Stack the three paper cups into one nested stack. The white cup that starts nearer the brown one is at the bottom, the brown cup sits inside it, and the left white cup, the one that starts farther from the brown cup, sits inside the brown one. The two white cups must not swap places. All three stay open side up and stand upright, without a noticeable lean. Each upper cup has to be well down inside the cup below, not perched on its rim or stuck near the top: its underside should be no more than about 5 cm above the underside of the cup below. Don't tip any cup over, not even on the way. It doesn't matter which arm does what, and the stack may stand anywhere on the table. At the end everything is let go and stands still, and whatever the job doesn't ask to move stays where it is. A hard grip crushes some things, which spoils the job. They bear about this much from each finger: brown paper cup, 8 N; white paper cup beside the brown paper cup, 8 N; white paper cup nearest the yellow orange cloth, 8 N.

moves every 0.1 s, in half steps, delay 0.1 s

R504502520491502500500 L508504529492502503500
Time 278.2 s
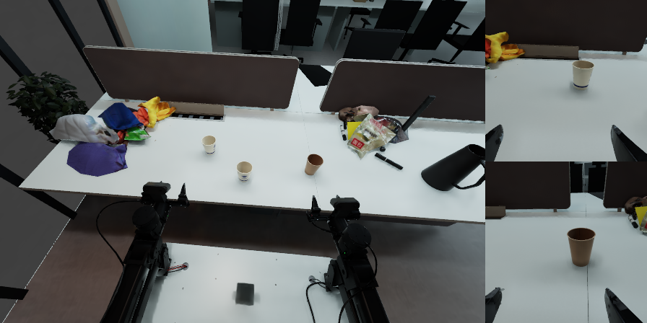C551 R580661337494511599600504505088 L438660349509509599600496491088

R506504541483502498500 L519506556483504503500
R507490544489502499500 L519490561489502504500
R505480547494502499500 L516478566494500504500
R506486550487502498500 L518486572489500504500
R507488548487502498500 L517490564489502504500
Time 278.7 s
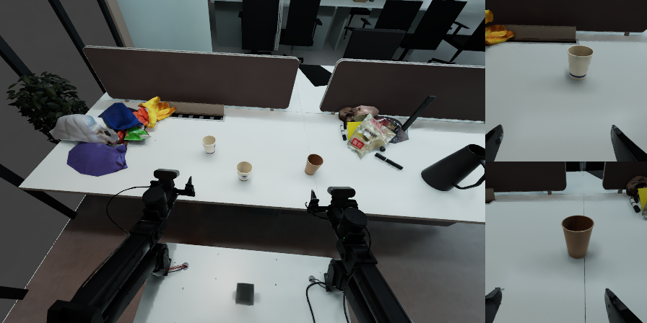C551 R581664346496527596600504503088 L442664361512526596599497488088

R507490548487502498500 L517490564488502505500
R508494551486502497500 L521494571486502506500
R508494546487502498500 L518498563485502504500
R508496546486502497500 L516504562482502505500
R510500547481502497500 L521506566480504504500
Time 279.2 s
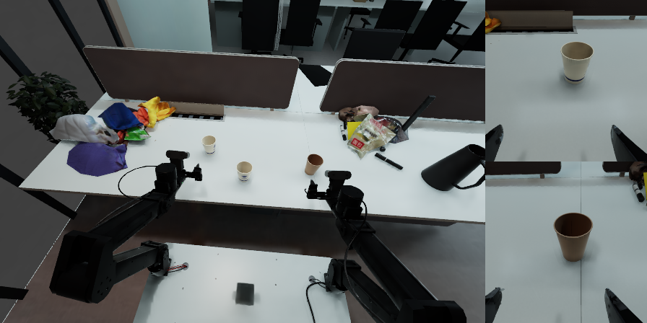C551 R583664357499540592600504500088 L447664377513539591599499486088

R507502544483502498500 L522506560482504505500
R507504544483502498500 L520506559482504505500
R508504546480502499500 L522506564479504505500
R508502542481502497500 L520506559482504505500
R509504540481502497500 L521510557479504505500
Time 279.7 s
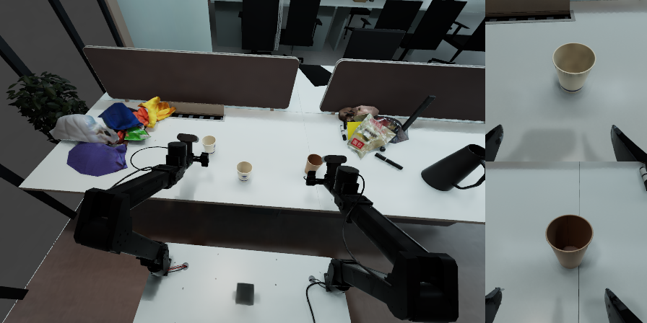C551 R585665369500554584600503499088 L452666394513553583599500484088

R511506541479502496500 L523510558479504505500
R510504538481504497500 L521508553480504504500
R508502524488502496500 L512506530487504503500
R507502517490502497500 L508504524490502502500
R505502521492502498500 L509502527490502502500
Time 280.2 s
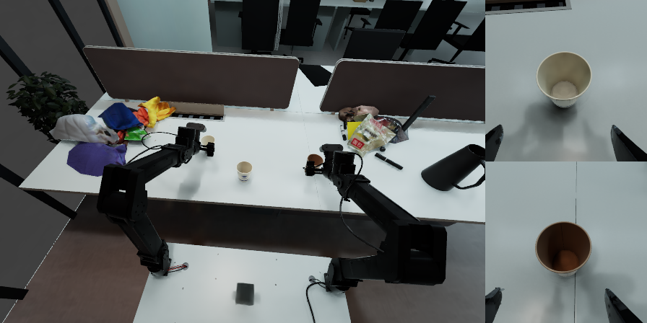C551 R586666377501565576600502497088 L456668406514565575598500482088

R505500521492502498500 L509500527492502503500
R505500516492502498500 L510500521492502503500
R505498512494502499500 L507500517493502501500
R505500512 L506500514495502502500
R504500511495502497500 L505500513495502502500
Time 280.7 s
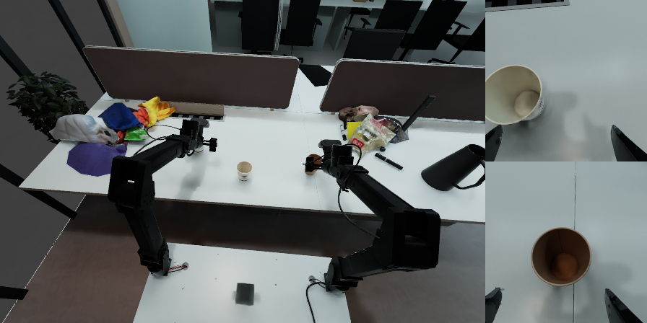C551 R587667381502569572600501496088 L458669412513569571598501481088

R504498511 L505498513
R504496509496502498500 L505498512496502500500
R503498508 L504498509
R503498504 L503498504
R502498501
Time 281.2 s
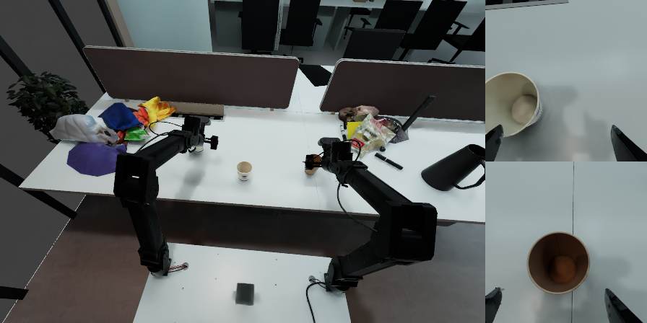C551 R588667384503571570600501496088 L459669414514572568598500480088

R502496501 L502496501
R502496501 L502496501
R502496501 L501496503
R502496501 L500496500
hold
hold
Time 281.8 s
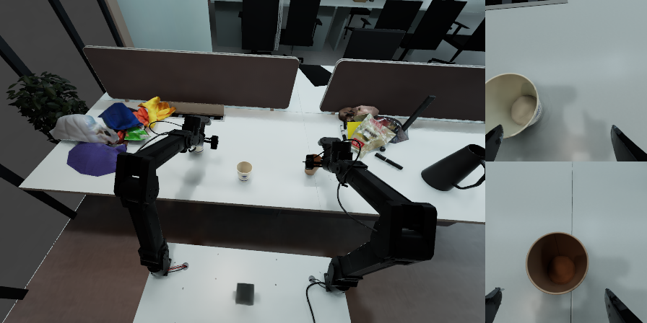C551 R588667384503571570600500495088 L459669415514572568598500480088

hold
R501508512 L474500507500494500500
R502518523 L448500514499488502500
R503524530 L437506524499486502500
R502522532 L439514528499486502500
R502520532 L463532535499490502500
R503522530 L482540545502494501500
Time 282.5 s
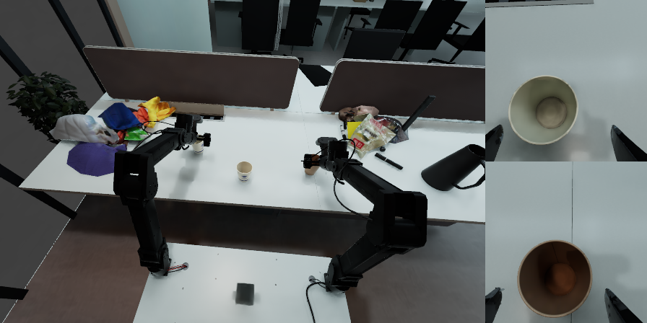C551 R588672389503572569600500495088 L448671419508573568599500488088

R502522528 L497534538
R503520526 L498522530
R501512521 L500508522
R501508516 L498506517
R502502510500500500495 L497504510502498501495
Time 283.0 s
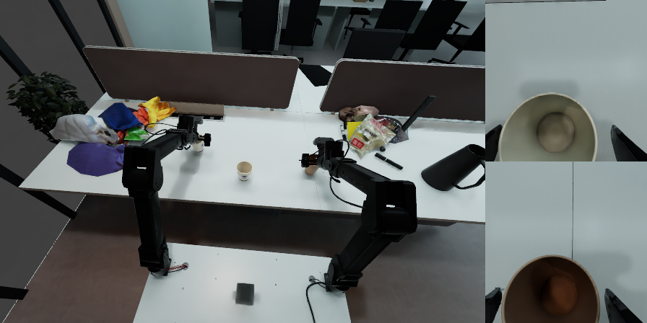C551 R588677394503572569600500495088 L448678426507573568599501489088

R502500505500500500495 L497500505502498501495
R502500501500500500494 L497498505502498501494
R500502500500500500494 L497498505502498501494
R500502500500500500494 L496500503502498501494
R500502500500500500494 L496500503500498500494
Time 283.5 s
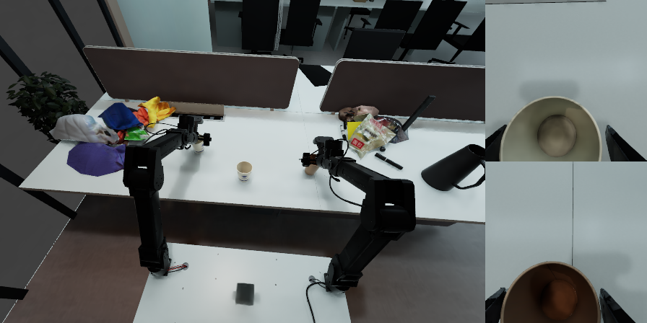C551 R589677395503572570600500495078 L448678426507572569599501489078

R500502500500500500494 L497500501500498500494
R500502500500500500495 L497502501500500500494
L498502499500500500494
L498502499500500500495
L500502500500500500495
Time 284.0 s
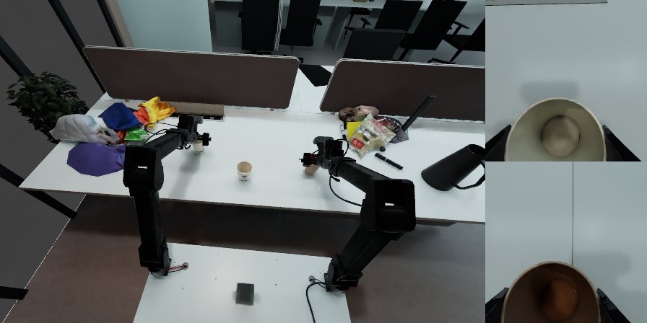C551 R589677395503572570600500495073 L447678427507572569599501489072

R500482500500500500507 L501480498500500500507
R498462499 L501460498
R492432498 L507418495
R486412497 L512382490
R474410494 L525372481
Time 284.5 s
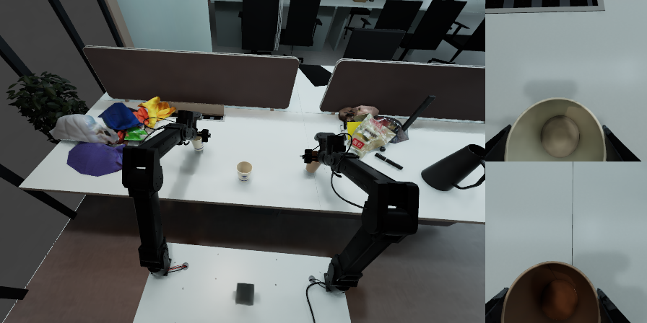C551 R588672395503572570600500495073 L447672427506573568599501489072

R470416489 L532380471
R460424487 L542394461
R453426486 L547398454
R470456489 L530438466
R491482491 L509478482
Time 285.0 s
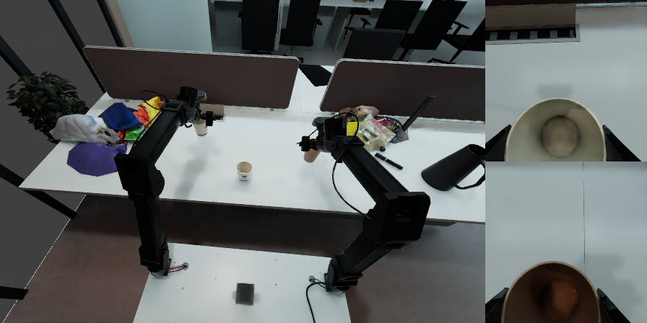C551 R579651395503571570600500497073 L457642421507571570599501488072

R503496495 L495502493
R502496496 L495500497
R501494498
R501494498
R501494498
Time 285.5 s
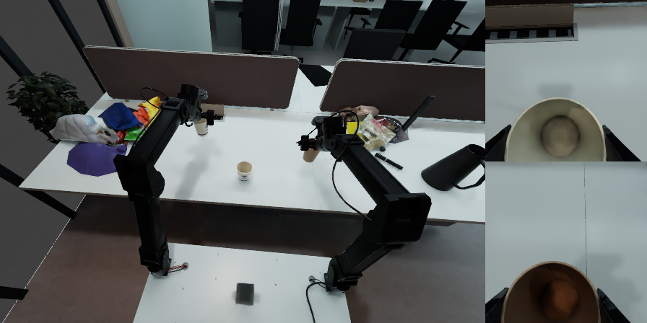C551 R579650394503572569600500496073 L457640420507572569599501489072

R500494500
R500494500
hold
hold
hold
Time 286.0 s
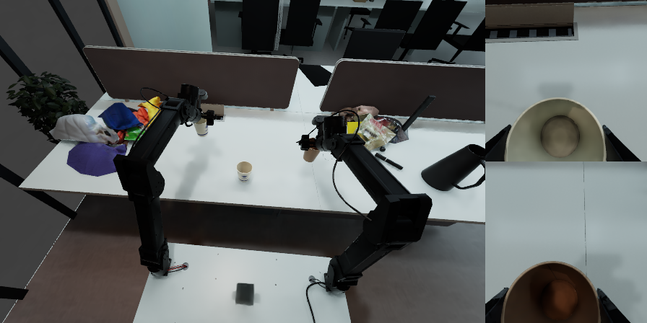C551 R579649394503572570600500495073 L457641420507572569599501489072

hold
R470500496500490500500
R439502492500480500500
R439502492500480500500
R436506493500480500500
R430506492500482500500
R418504490500478500500
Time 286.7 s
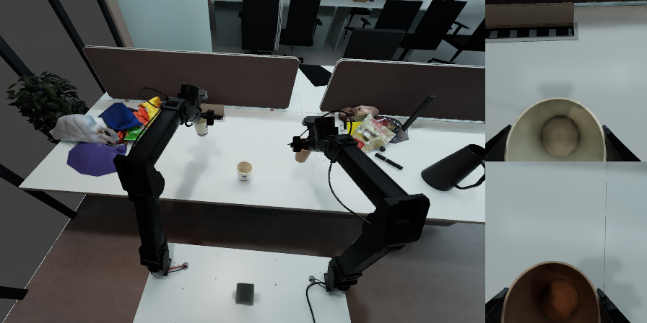C551 R567649392495572570600500507073 L457641420507572569599501489072

R447504494500486500500
R449504495500486500500
R436504495500484500500
R419504493500478500500
R445504497498486499500
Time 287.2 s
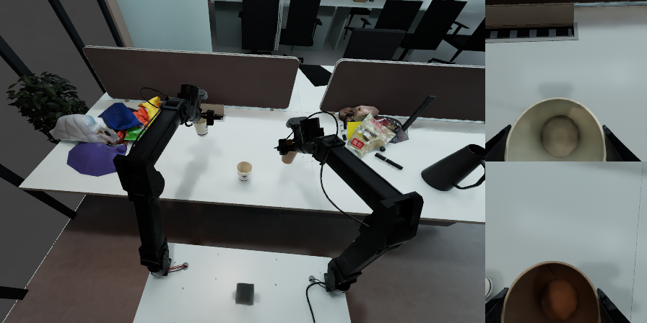C551 R551649390486571569598500520073 L457640420507572569599501489072

R448504497498486499500
R435508492498484499500
R419510489498480499500
R447508494498486499500
R449506495499486497500
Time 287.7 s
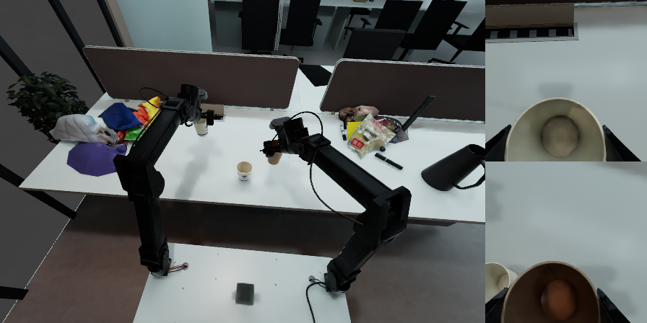C551 R536649388477571566595501532073 L457640420507572569599501489072

R436506493499482497500
R419510489498478499500
R446510491498484499500
R446508491498484499500
R433506491498482499500
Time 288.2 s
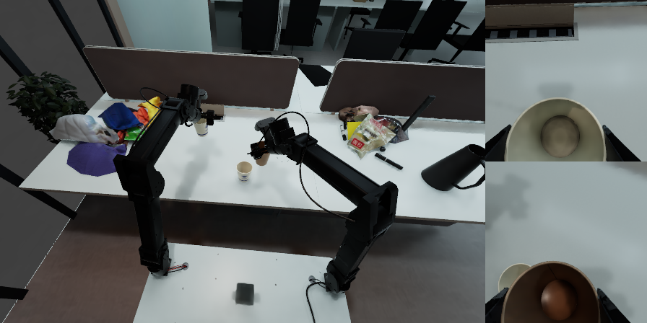C551 R523649387470571563591500542073 L457640420507572569599501489072

R417508488498478499500
R445510490498484499500
R455512491498480499500
R453512492498474499500
R457520492498480499500
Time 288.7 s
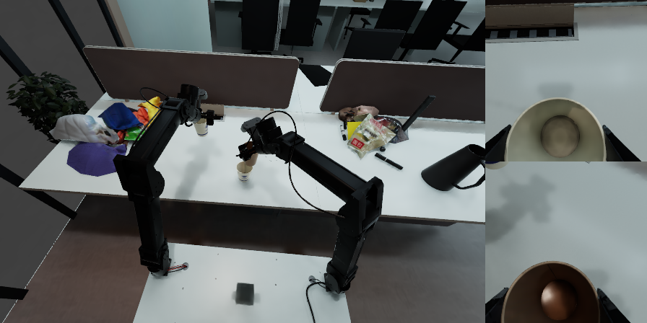C551 R510649386463571559584500554073 L457640420507572569599501489072

R469526491498488499500
R483536498
R489546499
R492554498
R494554499
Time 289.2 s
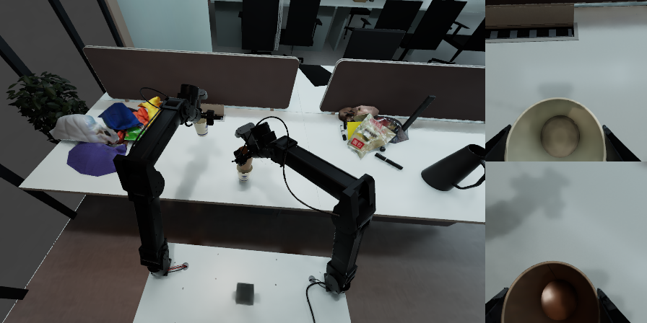C551 R505656385459572556581500559073 L457640420507572569599501489072

R493552501
R493552501
R493544501
R495538502
R495526502
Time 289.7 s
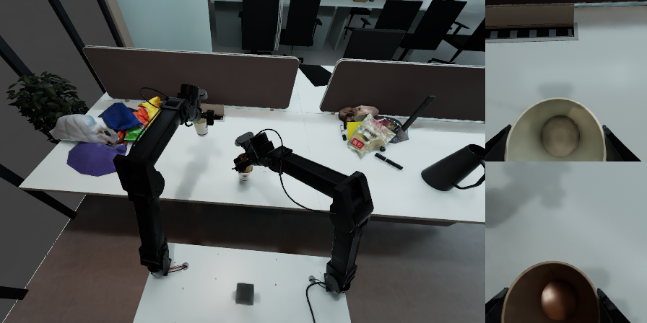C551 R505666385459572556581500559073 L457640420507572569599501489072

R496520500
R496514498500498500514
R496512498500498500514
R496510498500498500509
R495510497
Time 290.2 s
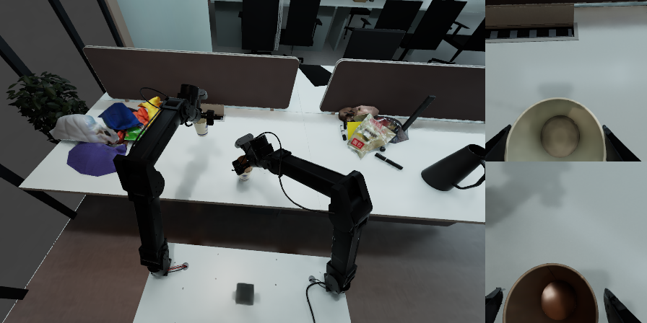C551 R505669385459571557581500559086 L457640420507572569599501489072

R495508497
R496508498
R510492485
R522472473
R549440460
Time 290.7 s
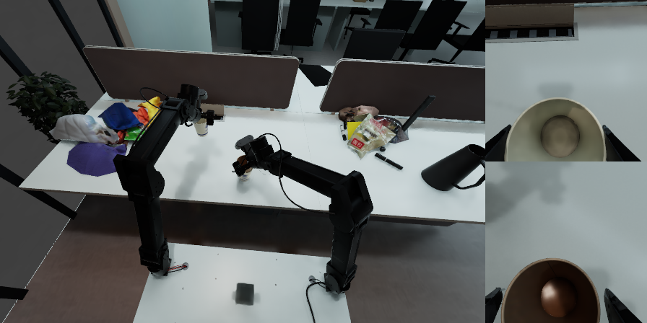C551 R506669383459572556581500559087 L457640420507572569599501489072

R569424452
R584426448
R588434450
R589438451
R589440451
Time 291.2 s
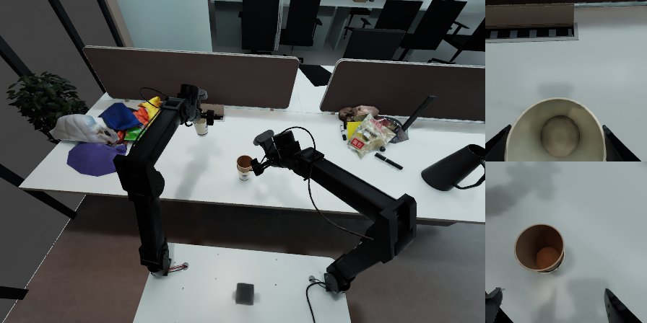C551 R524651373459570558581499558087 L457640420507572569599501489072

R591442451
R593446452496496498500
R556470468496496498500
R515490483
R496502494496496500500
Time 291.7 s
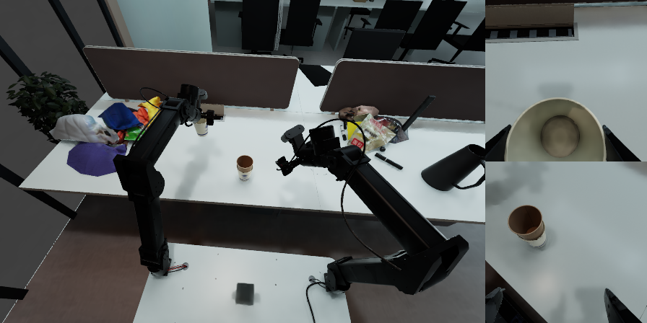C551 R542638364460571558581499558087 L457640420507572569599501489072

R497502496
hold
hold
hold
hold
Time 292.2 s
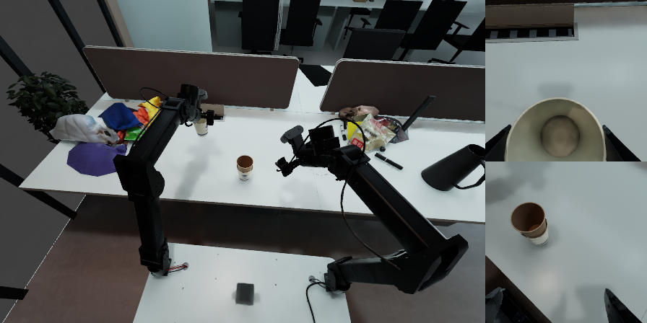C551 R542639364459572557581500559087 L457640420507572569599501489072

hold
hold
L527496482500510500500
L551494465500518500500
L550494467500520500500
L552498468500520500500
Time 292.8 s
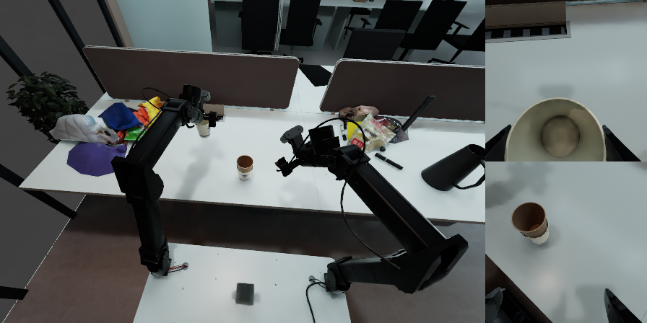C551 R542639364459572556581500559087 L462639416511572569599501484072

L554504462500518500500
L567504455500520500500
L547500472501514498500
L545502473501514498500
L551504465500516500500
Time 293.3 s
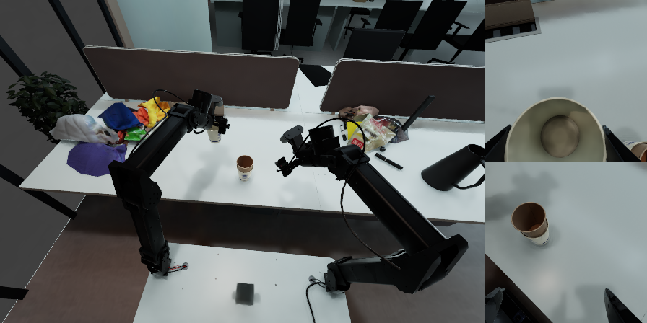C551 R542639364459572556581500559087 L474639407519572567596501471072

L567502455500522500500
L546500471500514500500
L543502472500514500500
L552504463500516500500
L565504454500520500500
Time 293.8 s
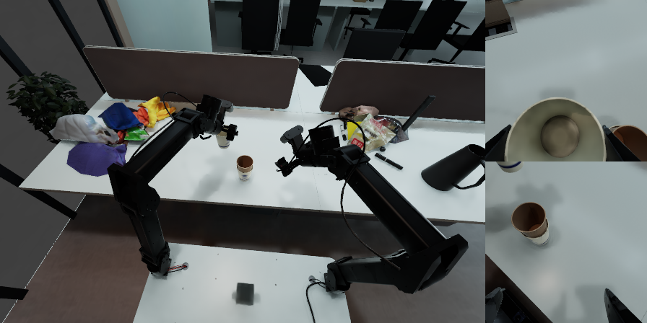C551 R542639364459572556581500559087 L485639399527572564592501460072

L544502470500514500500
L541504471500514500500
L551504465500516500500
L568504453500520500500
L544504470500514500500
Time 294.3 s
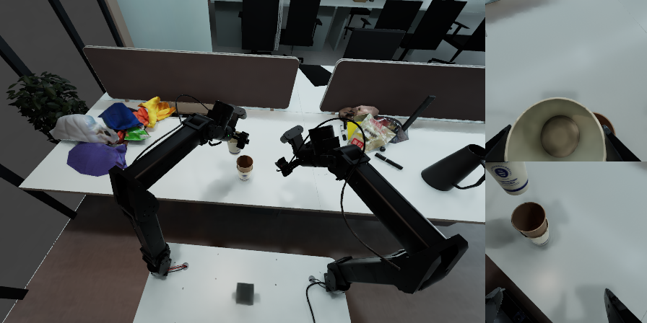C551 R542639364459572556581500559087 L498639390535572560586501448072

L534506477500516500500
L537508476500524500500
L537516476500520500500
L527522482500510500500
L513534493
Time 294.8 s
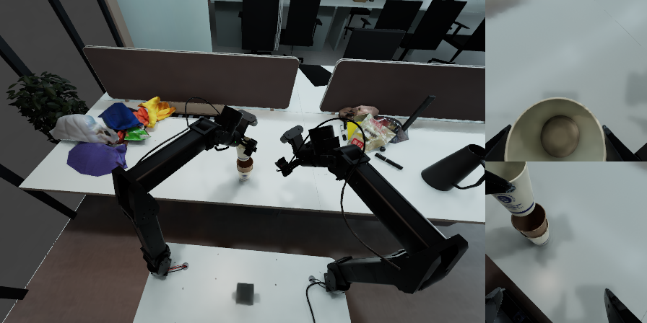C551 R542639364459572556581500559087 L506640384543572554578501438072

L505540498
L504548502
L503554504
L503556504
L503556504
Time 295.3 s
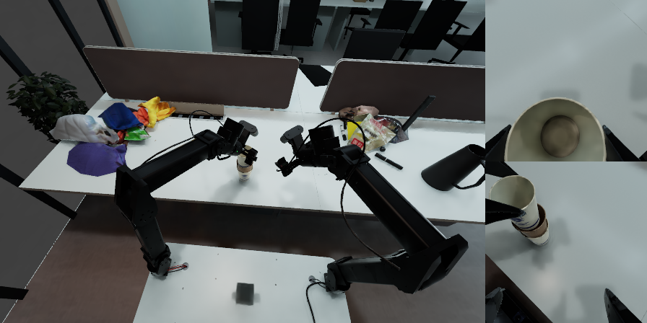C551 R542639364459572556581500559087 L507652382542573554578501437072

L503542504
L503530504
L504520502
L504518502
L502512501500502500515
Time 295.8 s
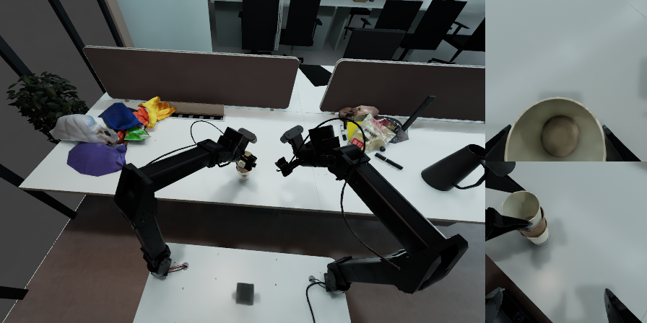C551 R542639364459572556581500559087 L507660383543572555578501438072

L502510501500502500515
L503508499500502500509
L503508499
L503508499
L503508499
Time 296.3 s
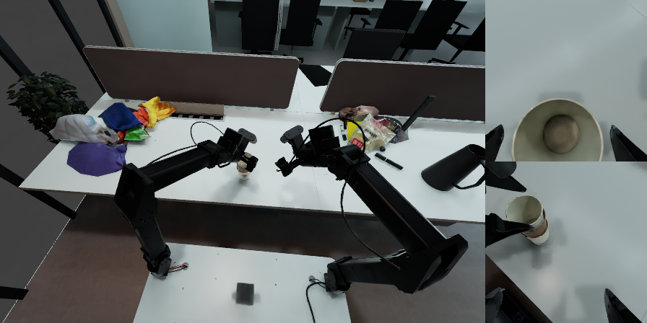C551 R542639364459572556581500559087 L507660383543572555578501438086

L491488487
L481470475
L473444464
L470434461
L472430466
